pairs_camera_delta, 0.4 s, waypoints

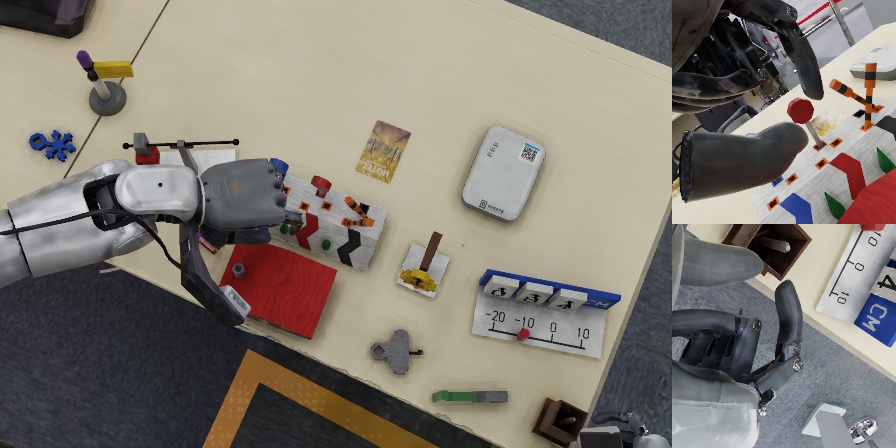R 309 247 1093, -63 -23 74, 42 -90 8, 12, tips -38 153 33, -10 162 82, -19 121 31, -40 123 35, -59 115 34. L -73 12 1138, 26 17 95, -94 25 21, 24, tips 44 -120 85, 40 -151 119, 16 -111 61, -1 -116 67, -23 -112 66. Camera 1228, 0 -28 -96

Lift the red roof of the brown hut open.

R: position x=+0 y=+0 z=+0 grip=+3 thumb thumb_x=+1 thumb_y=+0 thumb_z=+0 index index_x=+0 index_y=-1 index_z=+0 | L: position x=-63 y=+41 z=+24 rotation rx=-3.8 ry=-4.8 rz=+3.0 grip=+6 thumb thumb_x=+0 thumb_y=+0 thumb_z=+0 index index_x=+0 index_y=+1 index_z=+0
